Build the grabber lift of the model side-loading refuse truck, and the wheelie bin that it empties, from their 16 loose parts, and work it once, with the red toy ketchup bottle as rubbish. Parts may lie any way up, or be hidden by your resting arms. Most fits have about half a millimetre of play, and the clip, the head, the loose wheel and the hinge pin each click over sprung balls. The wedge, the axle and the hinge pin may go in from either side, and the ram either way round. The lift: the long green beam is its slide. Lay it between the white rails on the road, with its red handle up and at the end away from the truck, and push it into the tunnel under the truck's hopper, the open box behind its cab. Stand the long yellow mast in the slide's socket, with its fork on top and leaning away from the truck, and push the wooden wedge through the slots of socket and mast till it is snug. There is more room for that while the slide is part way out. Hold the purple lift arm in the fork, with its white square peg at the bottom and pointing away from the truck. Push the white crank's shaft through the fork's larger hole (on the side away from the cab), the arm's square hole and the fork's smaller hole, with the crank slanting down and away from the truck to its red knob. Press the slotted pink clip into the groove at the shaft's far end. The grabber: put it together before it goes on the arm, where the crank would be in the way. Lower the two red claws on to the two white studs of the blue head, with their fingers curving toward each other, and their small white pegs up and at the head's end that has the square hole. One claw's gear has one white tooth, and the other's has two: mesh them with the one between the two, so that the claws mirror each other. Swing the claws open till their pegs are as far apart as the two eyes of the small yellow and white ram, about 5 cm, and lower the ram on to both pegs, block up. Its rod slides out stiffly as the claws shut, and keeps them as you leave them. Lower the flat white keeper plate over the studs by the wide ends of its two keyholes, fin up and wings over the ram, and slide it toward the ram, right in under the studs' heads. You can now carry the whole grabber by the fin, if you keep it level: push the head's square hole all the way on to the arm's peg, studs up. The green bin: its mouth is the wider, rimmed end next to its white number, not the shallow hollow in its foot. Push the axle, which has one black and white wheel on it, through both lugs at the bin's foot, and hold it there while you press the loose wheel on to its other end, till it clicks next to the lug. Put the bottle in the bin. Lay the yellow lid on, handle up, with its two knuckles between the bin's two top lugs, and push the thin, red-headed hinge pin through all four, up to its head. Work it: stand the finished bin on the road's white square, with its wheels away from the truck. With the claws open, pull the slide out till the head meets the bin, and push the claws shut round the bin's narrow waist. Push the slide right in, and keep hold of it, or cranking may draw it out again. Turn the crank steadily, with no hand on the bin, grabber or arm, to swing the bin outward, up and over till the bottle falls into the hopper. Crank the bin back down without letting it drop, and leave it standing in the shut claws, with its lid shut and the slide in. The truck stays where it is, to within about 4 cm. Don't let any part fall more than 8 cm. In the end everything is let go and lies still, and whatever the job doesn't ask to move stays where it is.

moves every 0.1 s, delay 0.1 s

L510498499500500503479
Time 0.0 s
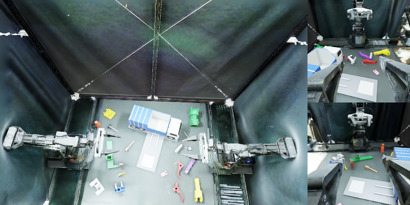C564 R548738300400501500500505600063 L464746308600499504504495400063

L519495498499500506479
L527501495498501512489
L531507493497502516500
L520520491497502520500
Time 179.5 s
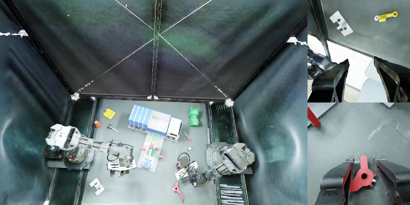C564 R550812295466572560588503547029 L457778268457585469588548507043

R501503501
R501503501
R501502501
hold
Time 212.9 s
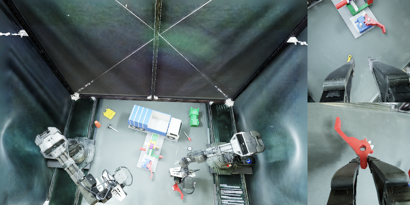C564 R546798260475582449404472500011 L470765266541575552570511429023

R497488504513493516490 L523472491518510489500
R496487504513493517490 L523472492518509489500
R496487504513493517490 L523472493519507489500
R495487505512494518490 L524472493519506488500
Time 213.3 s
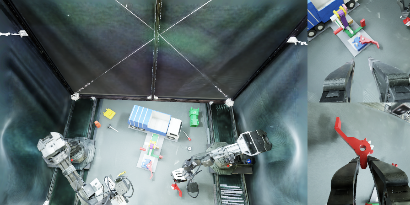C564 R544795261463584460413454485011 L478758264555556562564520426023

R494487505512494518490 L524472494520504488500
R494486505511494519490 L524471494520504488500
R494486504511493519490 L527473500518501489500
R493485504511493519490 L531476505516498490500
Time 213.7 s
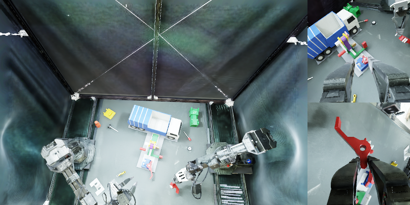C564 R542790263448579468427439470011 L486752263563532570563531429023

R493485504510493519490 L521482506510497493500
R492485505510493519490 L511487505504498495500
R492484505509493520490 L503490501500500496500
R492483504509493521490 L501491499499500497500
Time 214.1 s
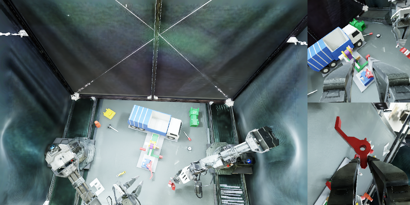C564 R538786265434569472445429455011 L492749265563523574566535434023

R492482504509493521490 L501491499
R492483505509493520490 L501492499
R491482504508492520490 L500493499
R491481505507492520490 L500495500
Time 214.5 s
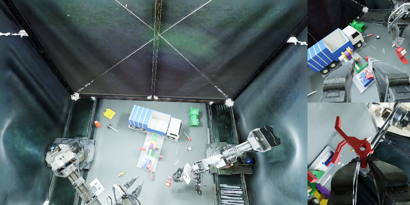C564 R535780266421555472468424443011 L492748264563522574566534434023

R490480507508491521490 L500496500
R489479507507492521490 L500497500
R489479506506491521490 L499498500
R489480506505490520490 L500498500
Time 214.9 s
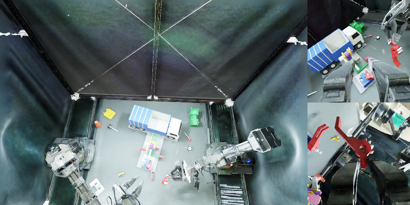C564 R530772269412533466498426433011 L492748264563522574567534434023

R489481507505489519490 L499498500
R489481507505489518490 L499498500
R488480506504487517490 L499498500
R486475505503485517490
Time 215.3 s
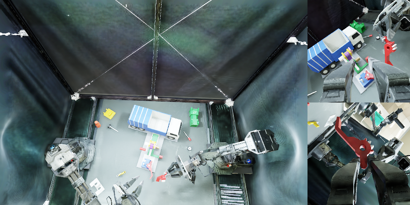C564 R525765271413517454523433430011 L492748264563522574567534434023

R485475505503484517490
R486474504503483516490
R488476504503482515490
R489477504503481514490
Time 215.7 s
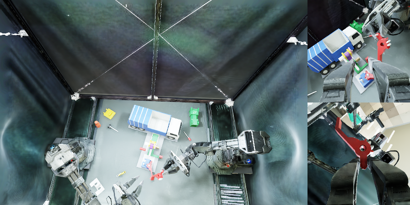C564 R520758273420505440546441434011 L492747264563522574567533433023

R490479505503480512490
R491480506504480512490
R492482505505480511490
R493482505505480511490
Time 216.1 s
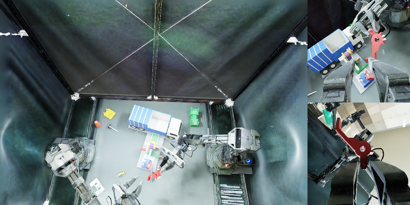C564 R515752275437498423569453445011 L492747265563522574567533433023

R494483504506480510490
R494484505507480510490
R494485505506486509490
R495486505504492507490
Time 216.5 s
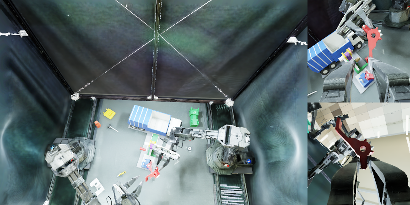C564 R512747276456499410584466459011 L492747265563522574567533433023

R495487504503495505490
R495488504502496505490
R496488504501496505490
R496488504501497505490
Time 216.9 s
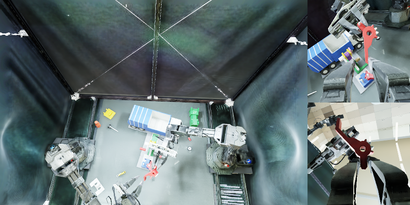C564 R510745277461500408588472463011 L492747265563522574567533433023

R496488504502497505490
R498491504501498503490
R500493503
R500495503
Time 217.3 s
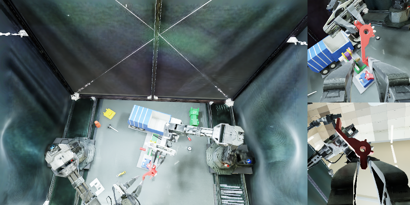C564 R509743277464500407590475465011 L492747265563522574567533433023

R500494503
R500494503
R500494503
R500496503
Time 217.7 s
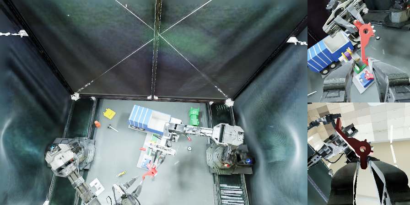C564 R509743277464500407590475465011 L492747265563522574567533433023

R500497501
R500497500
R500497500
hold
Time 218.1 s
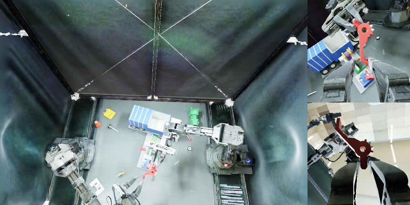C564 R509742278464500407590475465011 L492747265563522574567533433023

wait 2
L502500501499499499500
L503500502
L508502507
L511505512
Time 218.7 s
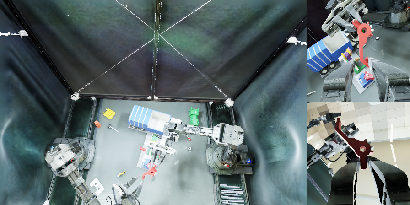C564 R509742278464500407590475465011 L492747264563522574567532433023

L513506514
L509505512
L507505511
L507506510
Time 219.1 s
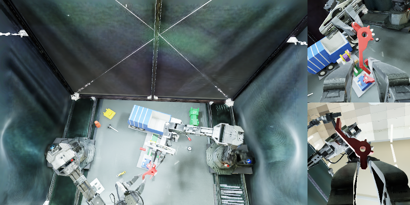C564 R509742278464500407590475465011 L495748267563523574568531433023

L507506511
L507506512
L507506511
L507506511
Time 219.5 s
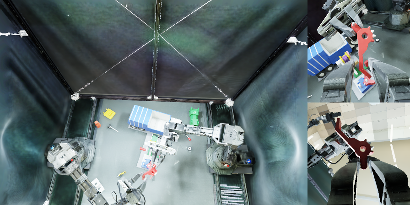C564 R509742278464500407590475465011 L498749269563523574568531433023

L505506509
L503505507
L501504505
L501504504
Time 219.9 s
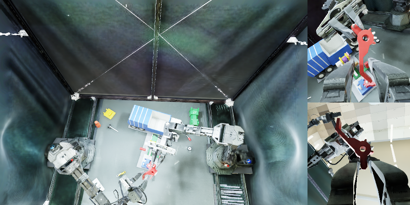C564 R509742278464500407590475465011 L499749270563523574568530433023

L501504505
L501504504
L501504504
L501503503
L501502501
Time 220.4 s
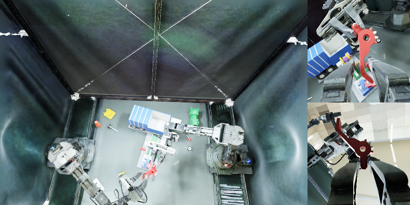C564 R509742278464500407590475465011 L499749271563522575568531433023

hold
hold
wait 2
L500501500500500500477
L500500500500500500477
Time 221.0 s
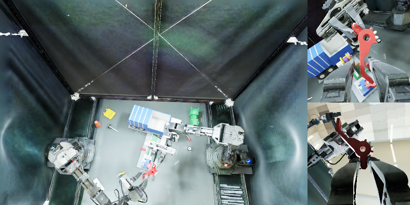C564 R509742278464500407590475465011 L499750271563522575568532434010

L500500499500500500491
L500501500500499500494
L499501500500499500494
L499500500499500500494
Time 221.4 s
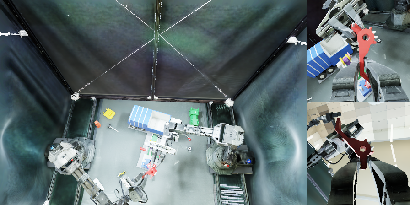C564 R509742278464500407590475465011 L499750271563522575568532434007

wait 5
R500500500500500500522
R500500500500500500522
R500500500500500500517
L500497500
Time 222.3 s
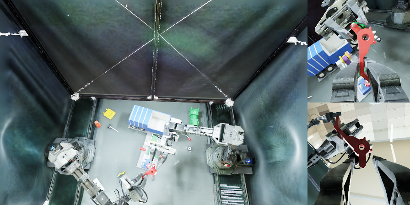C564 R509742278464500407590475465031 L499751271562523575568531434007

L501496500
L501496501
L501497500
R503500507 L501498500
R505500514
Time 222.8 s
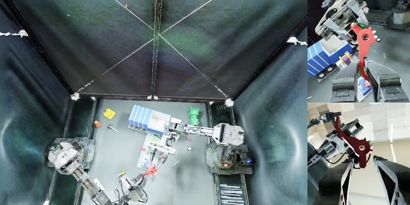C564 R509742278464500407590475465032 L499750271563523575568531434007

R509500524
R511500531
R511501527498506495500
R511502521496513491500
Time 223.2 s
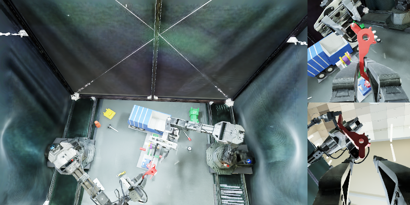C564 R512741288461499408589474463032 L499750271563523575568531433007

R510505511494516487500
R509506507493517486500
R508507506493518486500 L497507502498499501494
R507508507492519486500 L495516505496499502494
